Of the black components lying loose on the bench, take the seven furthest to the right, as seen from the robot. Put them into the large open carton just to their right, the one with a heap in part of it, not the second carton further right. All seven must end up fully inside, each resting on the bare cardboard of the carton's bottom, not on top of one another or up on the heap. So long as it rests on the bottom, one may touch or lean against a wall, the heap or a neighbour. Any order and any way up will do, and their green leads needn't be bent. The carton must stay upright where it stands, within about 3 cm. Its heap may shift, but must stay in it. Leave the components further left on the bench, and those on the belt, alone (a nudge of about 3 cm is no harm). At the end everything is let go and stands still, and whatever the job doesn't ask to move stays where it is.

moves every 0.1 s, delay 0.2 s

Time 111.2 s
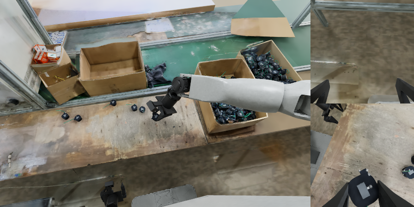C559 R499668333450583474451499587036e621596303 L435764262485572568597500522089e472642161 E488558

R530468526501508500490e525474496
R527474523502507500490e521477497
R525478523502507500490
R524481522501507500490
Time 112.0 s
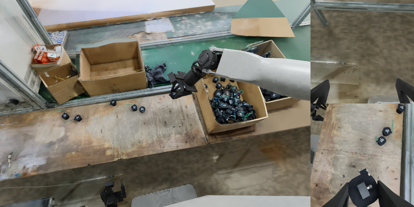C559 R519647351445582486470496595036e637582299 L435764262485572568597500522089e472642161 E488558

R528494525502507500490
R527495525501507500490
R528496526501507500490
R528497526502507500490
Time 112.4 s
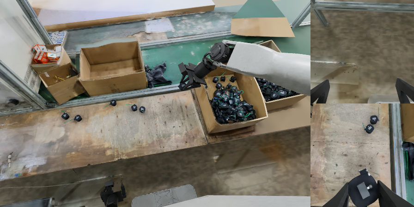C559 R530645361445583492479495598036e642579297 L435764262485572568597500522089e472642161 E488558

R528498526502507500490e507489497
R528498526501507500490e506489498
R528496527501507500490
R527496527502507500490
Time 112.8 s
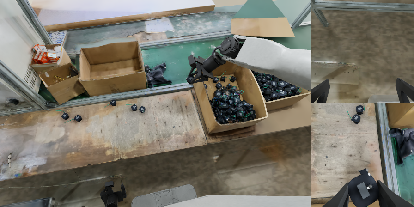C559 R540645371444583499489494599036e644577295 L435764262485572568597500522089e472642161 E488558

R527497526502507500490
R528499525501507500490
R528501525501507500490
R528502526502506500490
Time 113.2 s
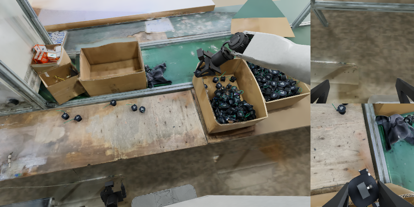C559 R551645382445583506499492600036e646576295 L435764262485572568597500522089e472642161 E488558

R526505525502506500490
R526508524501506500490
R524514522501506500490
R521519520501506500490
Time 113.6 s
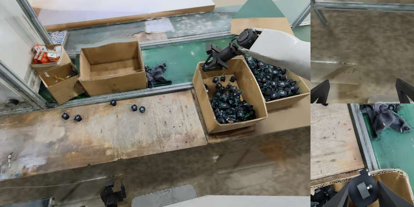C559 R562646392446583513508490599036e646576295 L435764262485572568597500522089e472642161 E488558

R516526515500506500490
R513530512500505500490
R510534509500504500490
R509536507500505500490
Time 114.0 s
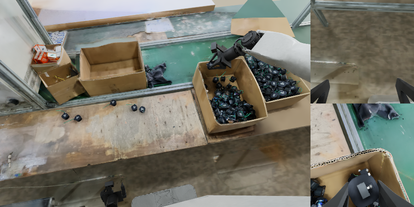C559 R571653401447583519517488598036e643578296 L435764262485572568597500522089e472642161 E488558

R507536506500505500490e489509504
R507537504500504500490e488510505
R507534506500503500490
R505530510501504501490
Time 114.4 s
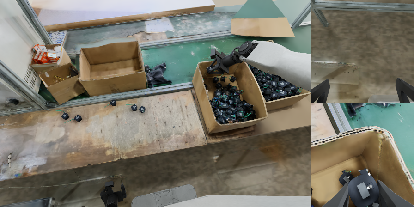C559 R575668404449583523524488596036e639583297 L435764262485572568597500522089e472642161 E488558

R504533508501503500490
R504537504500502500490
R503536502
R502534501
